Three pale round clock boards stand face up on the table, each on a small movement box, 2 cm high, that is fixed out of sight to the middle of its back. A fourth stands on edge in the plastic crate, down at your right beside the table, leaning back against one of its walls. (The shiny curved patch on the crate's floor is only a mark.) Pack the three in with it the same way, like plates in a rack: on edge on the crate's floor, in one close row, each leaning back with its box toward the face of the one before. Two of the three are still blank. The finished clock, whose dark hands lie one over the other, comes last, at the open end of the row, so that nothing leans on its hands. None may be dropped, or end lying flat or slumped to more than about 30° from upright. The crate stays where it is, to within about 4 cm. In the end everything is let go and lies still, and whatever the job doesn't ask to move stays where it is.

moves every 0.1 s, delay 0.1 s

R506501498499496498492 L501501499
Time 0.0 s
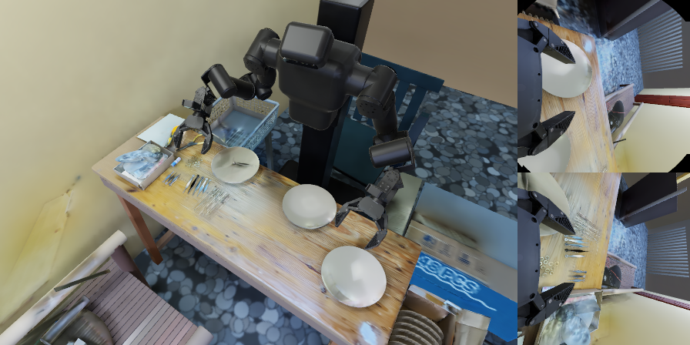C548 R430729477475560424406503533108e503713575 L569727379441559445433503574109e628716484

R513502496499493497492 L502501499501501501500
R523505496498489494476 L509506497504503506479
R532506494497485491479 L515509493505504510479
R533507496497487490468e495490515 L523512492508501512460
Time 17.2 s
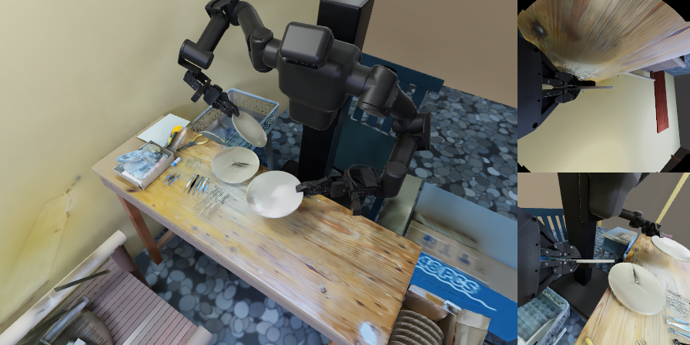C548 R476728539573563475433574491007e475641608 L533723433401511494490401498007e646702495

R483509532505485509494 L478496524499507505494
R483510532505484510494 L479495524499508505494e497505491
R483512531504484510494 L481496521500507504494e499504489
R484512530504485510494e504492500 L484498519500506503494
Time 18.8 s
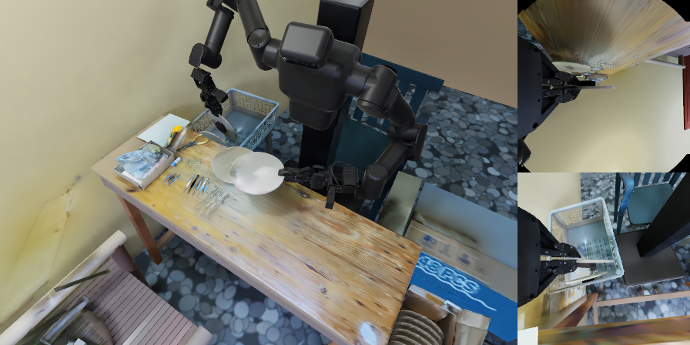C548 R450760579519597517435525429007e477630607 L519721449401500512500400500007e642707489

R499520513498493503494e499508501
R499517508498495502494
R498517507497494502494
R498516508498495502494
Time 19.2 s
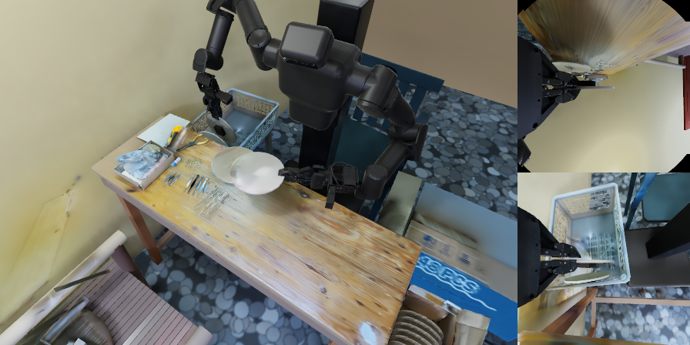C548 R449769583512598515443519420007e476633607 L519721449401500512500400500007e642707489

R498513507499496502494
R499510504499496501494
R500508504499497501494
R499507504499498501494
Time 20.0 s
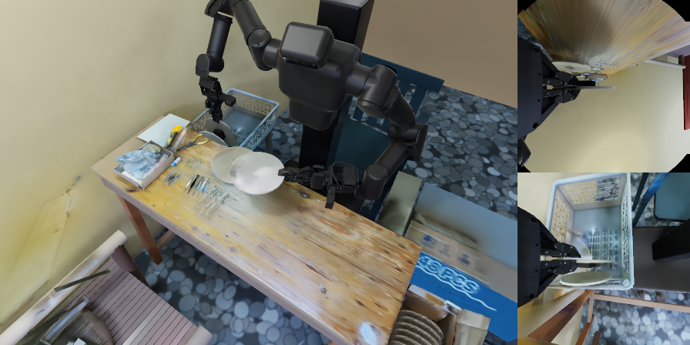C548 R448776586507599512450514415007e473635607 L519721449401500512500400500007e642707489

R499504503
R499502502
R498500501
hold
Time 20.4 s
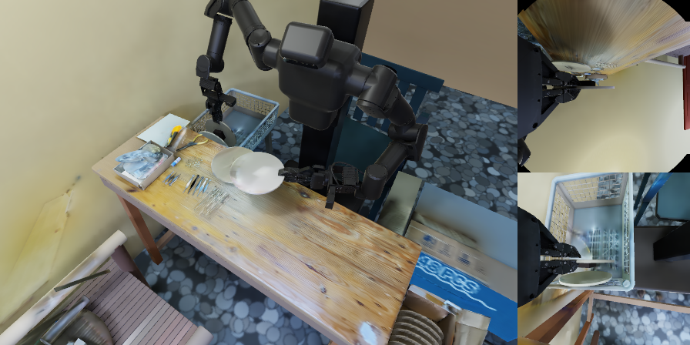C548 R448777586507599511450513414007e472636606 L519721449401500512500400500007e642707489

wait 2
R498502500
R496503499500499500494
R496504497
R497505496
R497505496
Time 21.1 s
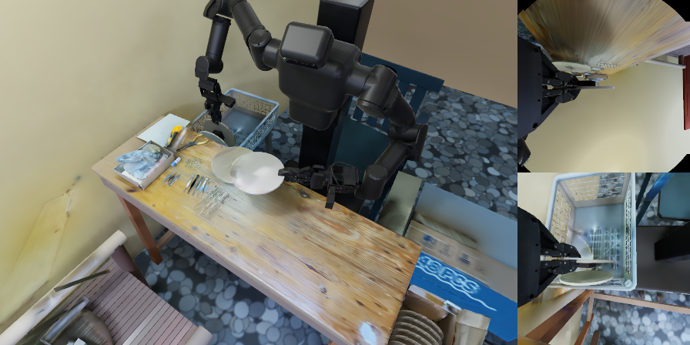C548 R447778586506599512451513414007e471637606 L519721449401500512500400500007e643707489

R497505497499499500494
R497504498
R498505498
R498504497
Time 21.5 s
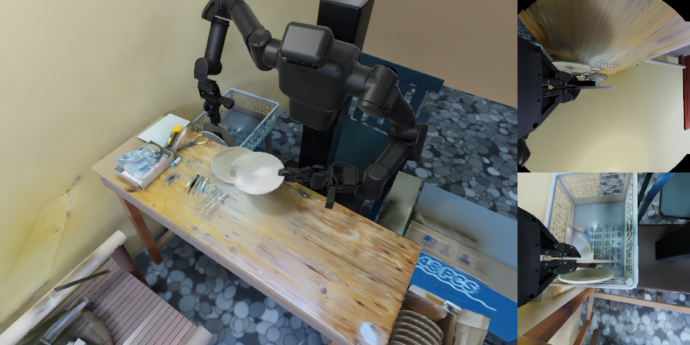C548 R445780585506599511452513413007e469639605 L519721449401500512500400500007e643707489

R497505497
R497505498
R498504498
R498504498500499501494
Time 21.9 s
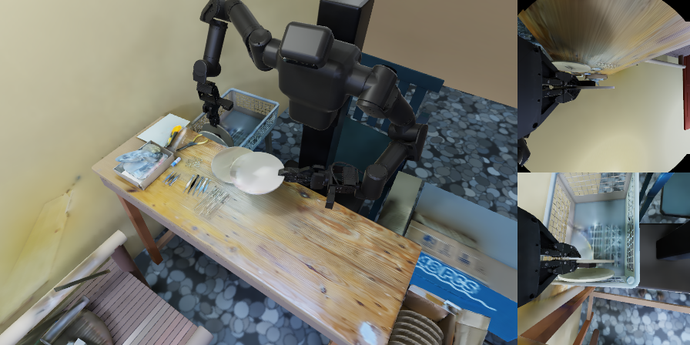C548 R444782584506599511452513413007e468640604 L519721449401500512500400500007e643707489

R498505498
R499505498
R499505498
R498505498
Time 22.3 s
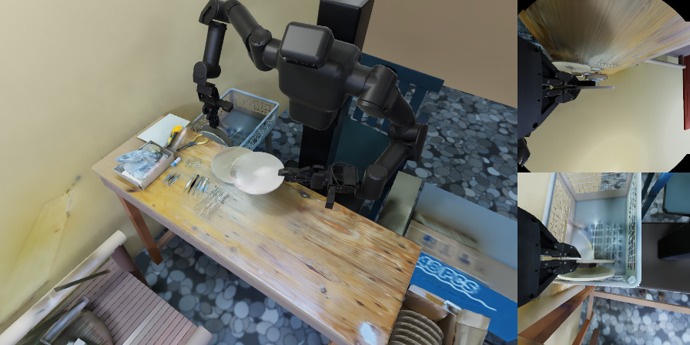C548 R443784583505599511453512413007e466641604 L519721449401500512500400500007e643707489

R499504498
R500503499
R501503500
R501503500
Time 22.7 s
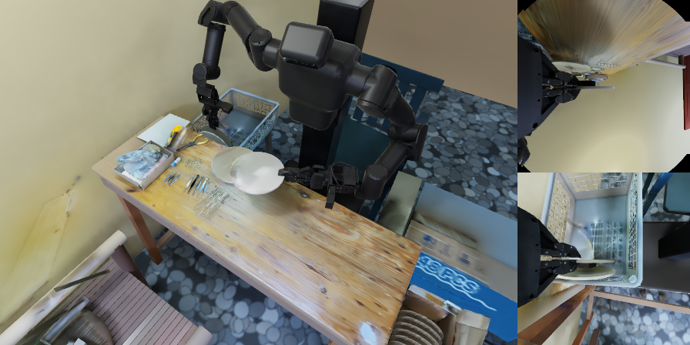C548 R443785583505599511453512413007e465642603 L519721449401500512500400500007e643707489

R500503500
R500503500
R500503500
R501503500
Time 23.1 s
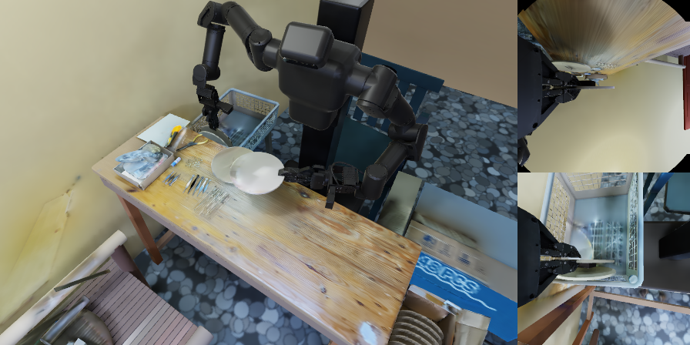C548 R443786583505599511453512413007e464643603 L519721449401500512500400500007e643707489

R501503500
R501503500
R500503499
R500503499
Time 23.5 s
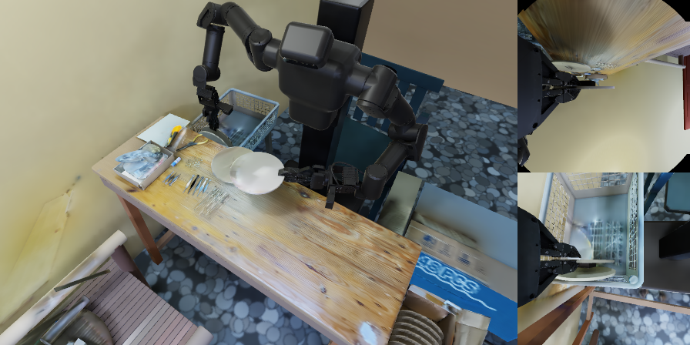C548 R443787583505599511453512413007e464644602 L519721449401500512500400500007e643707489

R500503500
R500500500
hold
R500499500
R500498500
hold
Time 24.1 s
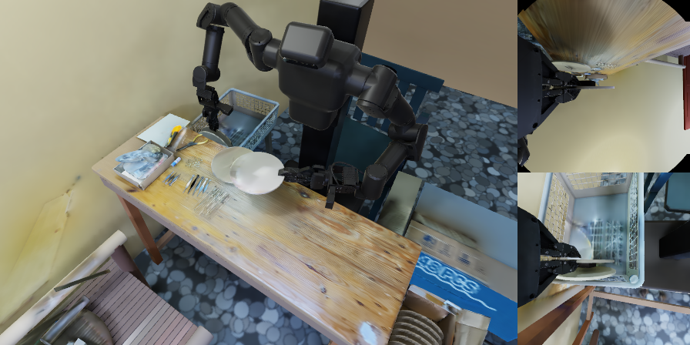C548 R442787583505599511452512413007e463644602 L519721449401500512500400500007e643707489

hold
R502500501
R502500501
R502499500500500500514
R502499500500500500508
R500495500500500500506
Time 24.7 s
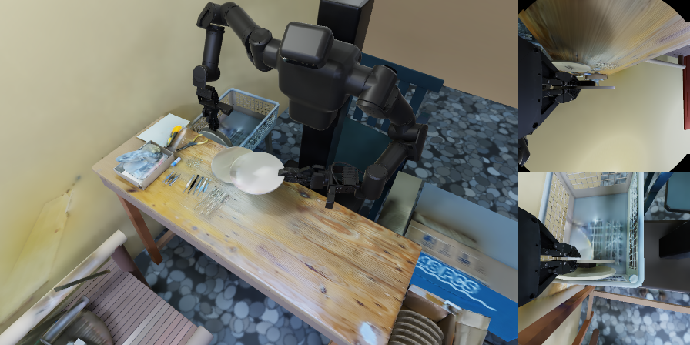C548 R443787582505599511453512413011e464644602 L519721449401500512500400500007e643707489

R499491499
R498483497
R498477495
R500475491504506498500
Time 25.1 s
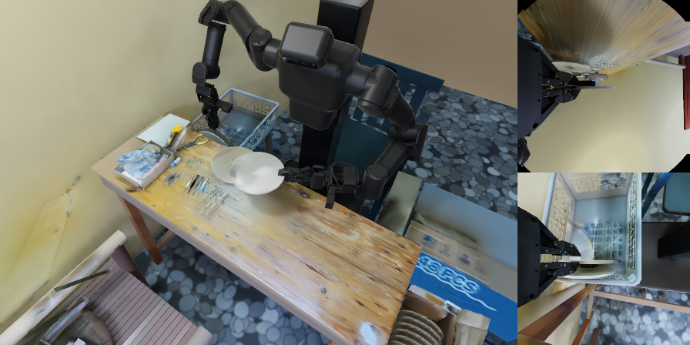C548 R442782582505599511453512413014e466641604 L519721449401500512500400500007e643707489

R503475488508511496500
R506476478507512494505
R509476473507513493505
R510477470506513492507
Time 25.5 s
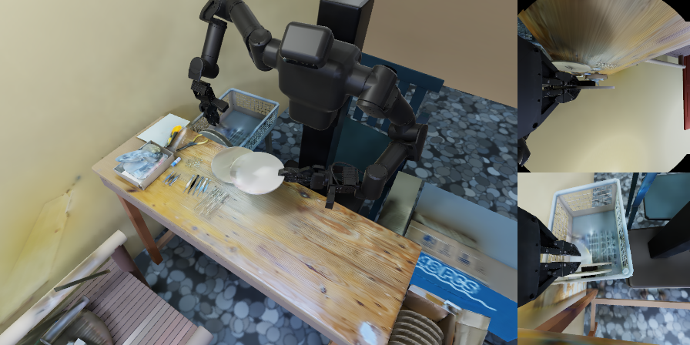C548 R445772578516597521441526424016e468639604 L519721449401500512500400500007e643707489

R511479467504512491505
R510480468504512491506
R510480468503512491500
R510481468502512490505
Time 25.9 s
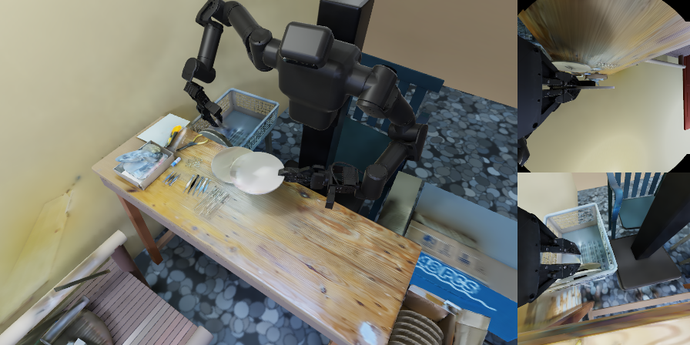C548 R451763567534591524433541439023e464642602 L519721449401500512500400500007e643707489

R510481468502512490500
R509481468502512490505
R510481468501513490500
R509482469500513490505e492512494
